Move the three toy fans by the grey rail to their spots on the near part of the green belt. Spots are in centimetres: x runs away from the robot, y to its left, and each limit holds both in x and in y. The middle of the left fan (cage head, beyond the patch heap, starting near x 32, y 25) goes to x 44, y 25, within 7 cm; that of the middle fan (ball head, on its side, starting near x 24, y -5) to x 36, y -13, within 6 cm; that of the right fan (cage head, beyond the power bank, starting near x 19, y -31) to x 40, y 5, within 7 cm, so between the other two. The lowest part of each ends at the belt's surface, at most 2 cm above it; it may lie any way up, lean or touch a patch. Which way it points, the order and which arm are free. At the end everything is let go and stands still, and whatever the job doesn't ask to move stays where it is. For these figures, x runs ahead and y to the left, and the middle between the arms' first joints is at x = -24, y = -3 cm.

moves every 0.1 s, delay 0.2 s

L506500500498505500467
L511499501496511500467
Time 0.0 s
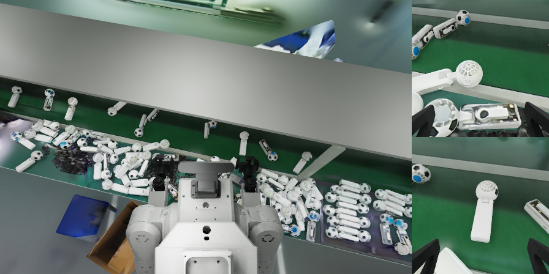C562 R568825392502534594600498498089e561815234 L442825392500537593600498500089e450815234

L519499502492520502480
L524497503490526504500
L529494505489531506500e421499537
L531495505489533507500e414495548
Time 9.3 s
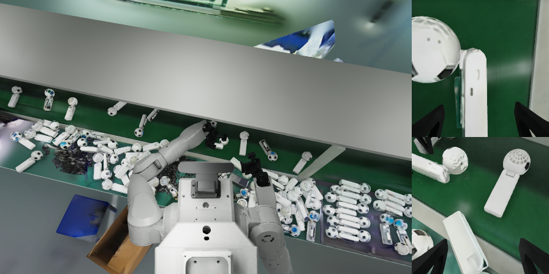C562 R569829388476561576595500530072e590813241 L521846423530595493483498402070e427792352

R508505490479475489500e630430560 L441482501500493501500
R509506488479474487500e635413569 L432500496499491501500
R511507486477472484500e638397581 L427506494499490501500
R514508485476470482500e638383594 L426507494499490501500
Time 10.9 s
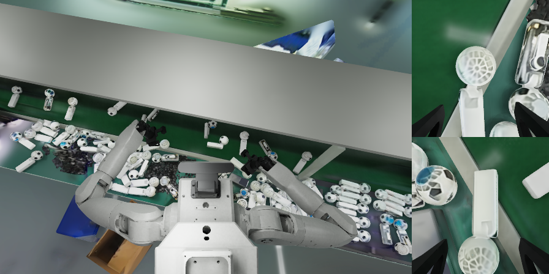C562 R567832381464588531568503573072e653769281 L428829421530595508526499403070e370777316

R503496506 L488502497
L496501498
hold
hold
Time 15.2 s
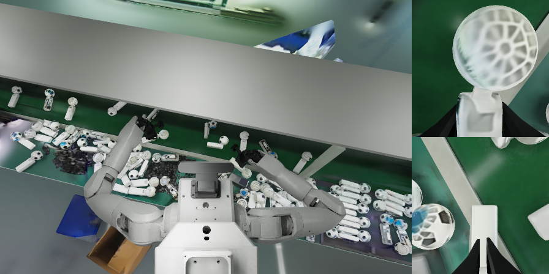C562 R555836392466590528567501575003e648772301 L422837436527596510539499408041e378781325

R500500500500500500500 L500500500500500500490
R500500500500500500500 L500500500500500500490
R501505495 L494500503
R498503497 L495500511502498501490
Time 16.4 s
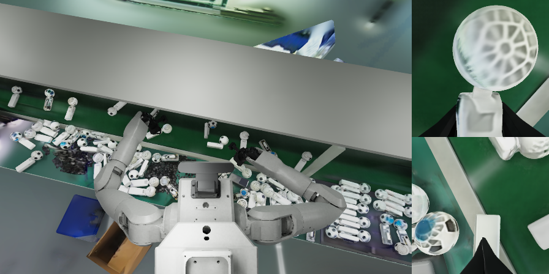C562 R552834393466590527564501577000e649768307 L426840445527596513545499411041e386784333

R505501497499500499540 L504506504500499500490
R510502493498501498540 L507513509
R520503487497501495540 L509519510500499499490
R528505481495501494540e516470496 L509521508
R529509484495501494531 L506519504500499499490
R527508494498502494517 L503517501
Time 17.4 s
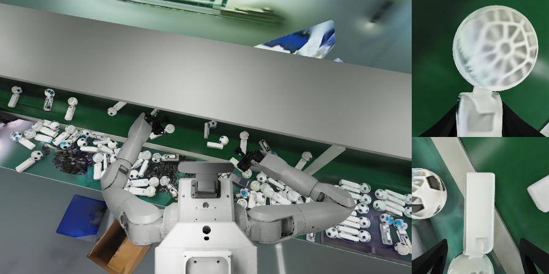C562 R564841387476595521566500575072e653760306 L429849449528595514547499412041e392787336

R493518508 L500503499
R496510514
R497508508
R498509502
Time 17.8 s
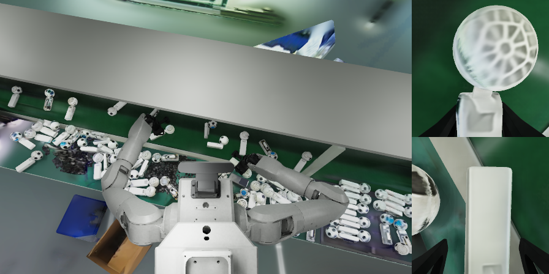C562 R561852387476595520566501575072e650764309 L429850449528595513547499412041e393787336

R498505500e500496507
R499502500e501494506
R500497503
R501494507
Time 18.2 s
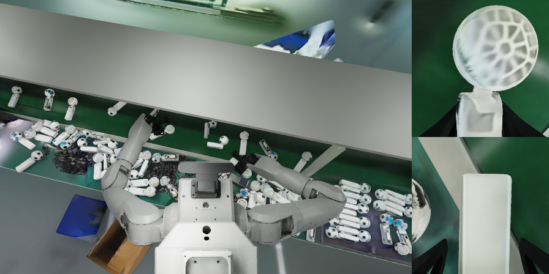C562 R560855387476595519566501575072e649765311 L429850449528595514547499412041e393788336

R501498502
hold
hold
hold
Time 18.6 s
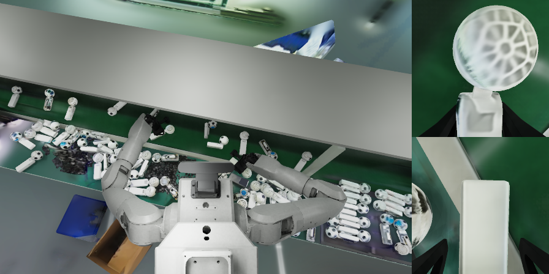C562 R560854389475595520566501575072e649765312 L429850449528595514547499412041e393788336

R500500500500500500460
R500500500500500500460
R500500500500500500460
R500500500500500500460
R501500500500500500460
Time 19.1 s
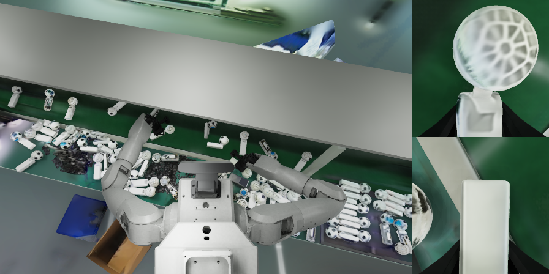C562 R559854389475595520566501575041e649765312 L429850449528595514547499412041e393788336

R500500500500500500460
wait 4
R500493500500496500490 L500499500500500500531
R500486500500491500490 L500499500500500500531
R501477502500488500490 L500499500500500500528
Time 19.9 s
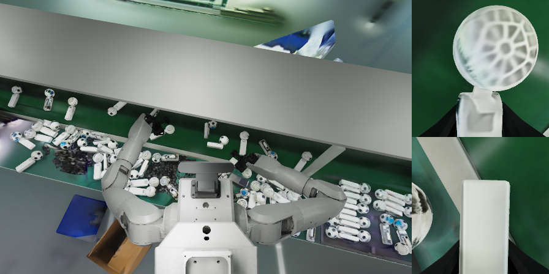C562 R559854388475595520565501576041e650764312 L429850449528595514547499412041e393788336

R502470506501487500490 L499499500500500500509
R500468509502486500490e506476511 L496486498
R498469508502485500490e505476512 L492474496
R493467509502483500490 L486457494
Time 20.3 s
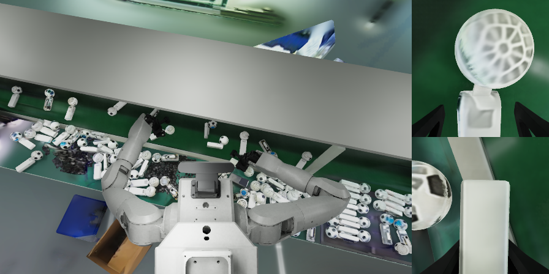C562 R560847387472595515552502585041e651759314 L429850449528595514547499411070e392787335

R488463512502482500490 L478447495
R476464522503483500490 L481453497
R465469526502483501490 L486466498
R446481529501486501490 L494485498
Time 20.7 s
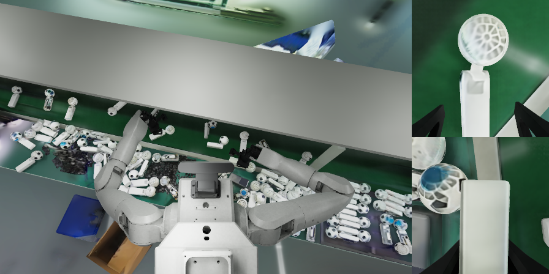C562 R558837389471595508532502595041e651753319 L425835446528595513546498411070e386783334

R436489533502490501490 L501498497
R431496534501492501490e455515560 L502502498
R428497535500492501490e450512561 L502502498
R425496538500492501490e444510562 L501501498
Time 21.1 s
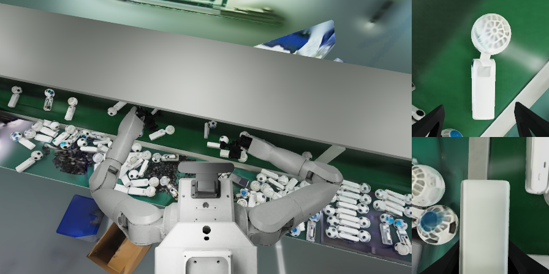C562 R541831399469595505517500599041e643754334 L422827447528595515547500412070e382779333

R421494541501491501490e437509562
R417494543501491500490e430507561 Le504504500
R413496543501491500490e424505560 Le504505500
R409496544501490500490e417503558
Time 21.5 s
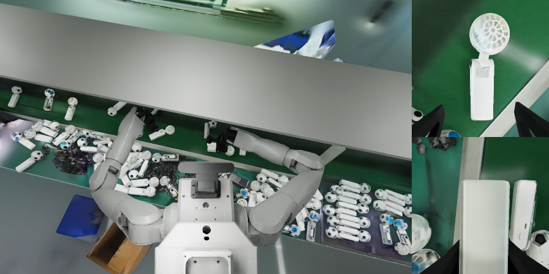C562 R522831409468595502509501600041e627758351 L422828446528595514547499412070e382779333

R404496545500490501490e410502556
R401497547500489501490e403501552
R398499548501489500490e396500548
R405511545501490500490e397506539
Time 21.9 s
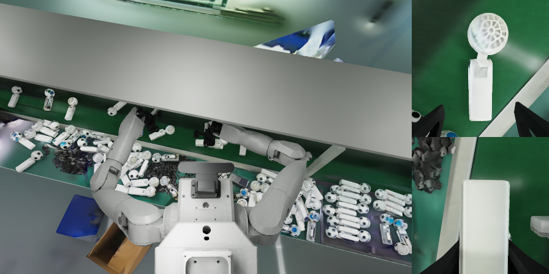C562 R502832419468595499502501600041e609760364 L422828446528595514547499412070e383780333

R411524540501491500490e398512529
R426536531500492500490e410519518
R442546521500494500490e423525508
R458547512499496500490e441527500
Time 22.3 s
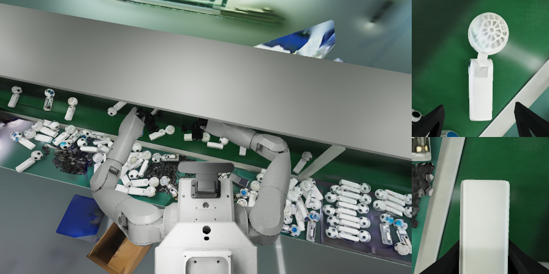C562 R483834430468595499495500600041e589762372 L422828446528595514547499412070e383780333

R474545501499497500490e460527494
R488533494
R496519493
R502510504
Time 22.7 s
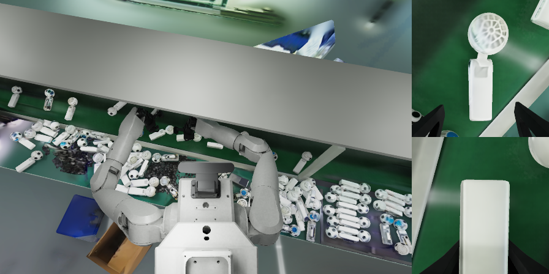C562 R470849434469595497490499599041e571769373 L422828446528595514547499412070e383781333

R501504505
R498502501 Le504504500
Le504504500
L502502500
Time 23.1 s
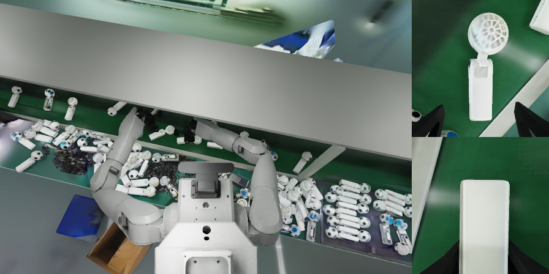C562 R471854434469595496490501600041e569771372 L422828446528595514547499412070e383781333

L502502500
hold
hold
hold
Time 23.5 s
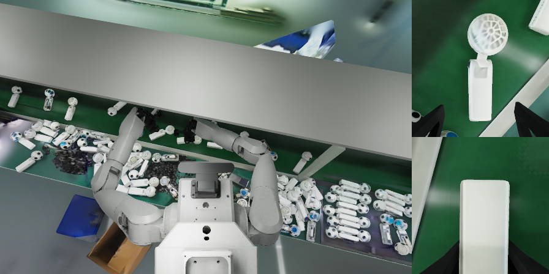C562 R471854434469595496490501600041e569771372 L423828446528595514547499412070e384781333

hold
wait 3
R500499499499500500534
R500499499499500500534
R500499500500500500531
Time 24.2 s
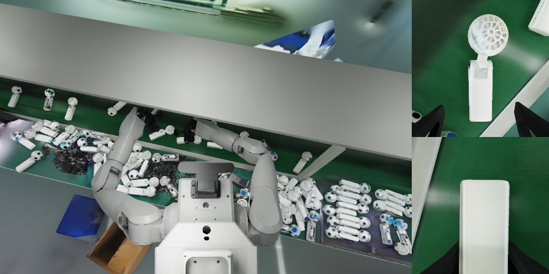C562 R471854434469595496490501600042e569771372 L423828446528595514547499412070e384782333

R501499501500500500511
R506486500
R510474501
R515456503e525486504
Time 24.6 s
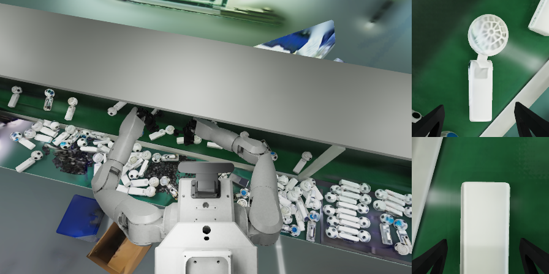C562 R470853433468595496490501599073e570771372 L423828446528595514547499412070e384782333

R522445510e530480505
R520455509
R515470506
R508487501
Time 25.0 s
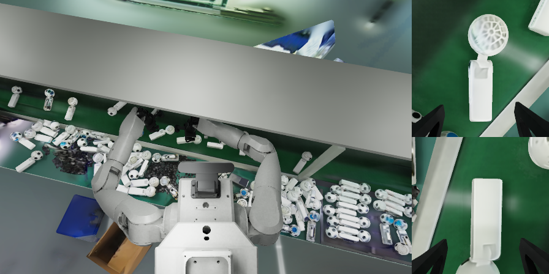C562 R474837434467594496490500599073e577767373 L423828446528595514547499412070e384782333

R502497496
R500500497
hold
hold
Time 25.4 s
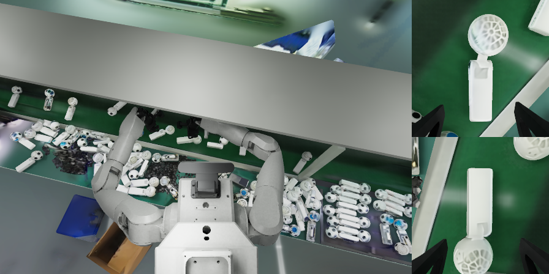C562 R478832436468595497490499600073e581763374 L423828446528595514547499412070e384782333

hold
hold
hold
hold
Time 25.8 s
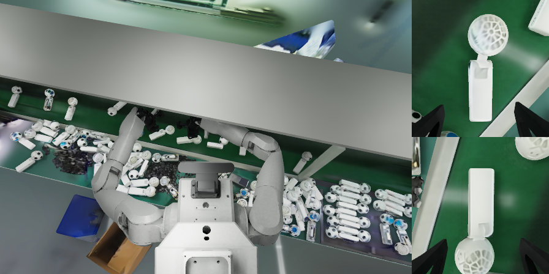C562 R478832435468595497490500600073e581763374 L423828446528595514547499412070e384782333

hold
hold
hold
hold
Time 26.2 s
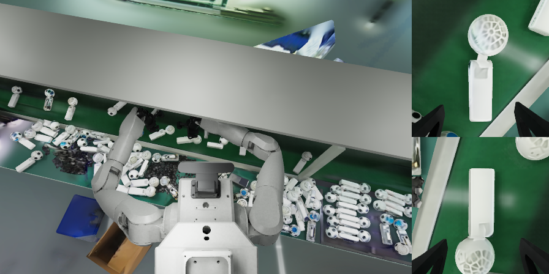C562 R478832435468595497490500600073e581763374 L423828446528595514547499412070e384782333

hold
hold
hold
hold
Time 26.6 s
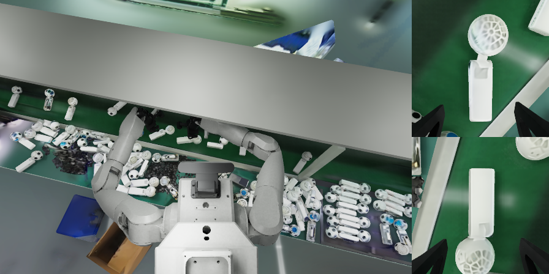C562 R478832435468595497490500600073e581763374 L423828446528595514547499412070e384782333

hold
hold
hold
hold
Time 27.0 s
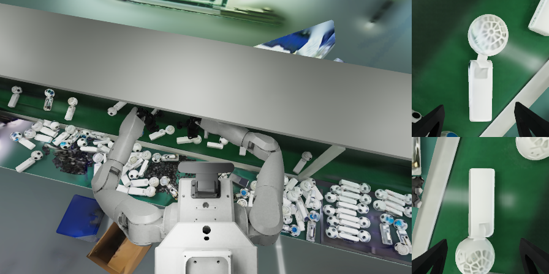C562 R478832435468595497490500600073e581763374 L423828446528595514547499412070e384782333

done
